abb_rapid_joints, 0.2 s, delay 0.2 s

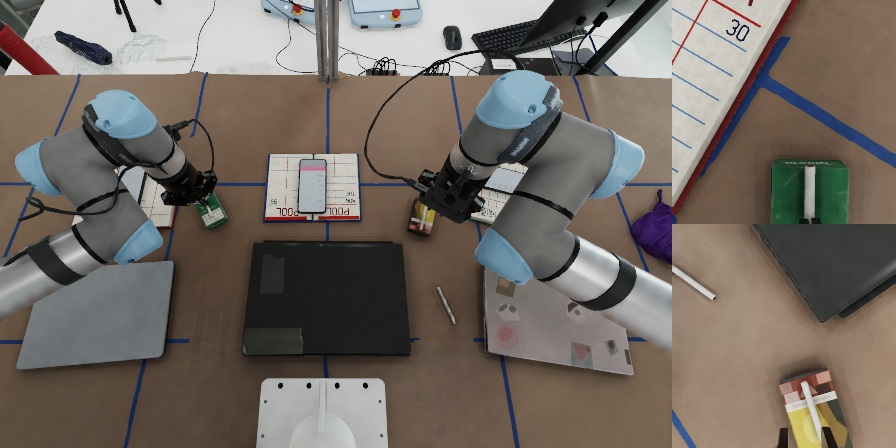R joints 43 -63 102 -95 120 -90, 478 -253 113, -4 -2 -100, 57 82 -4, 26. L joints -45 -117 -87 -101 -120 -87, 529 309 43, 0 0 -100, 51 -86 0, 4. Camera 226 -17 691, 35 -1 -94, -1 -100 1
T_ROB_R: MoveAbsJ [43.0,-62.6,101.6,-95.3,119.9,-89.6], vmax, fine, tool0;
T_ROB_R: g_MoveTo 25.9;
T_ROB_L: MoveAbsJ [-45.4,-117.2,-87.4,-101.5,-120.0,-86.6], vmax, fine, tool0;
T_ROB_L: g_MoveTo 4.2;

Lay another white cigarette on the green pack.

T_ROB_R: g_MoveTo 26.0;
T_ROB_L: MoveAbsJ [-45.1,-117.2,-86.9,-102.0,-119.9,-87.2], vmax, fine, tool0;
T_ROB_L: g_MoveTo 0.2;
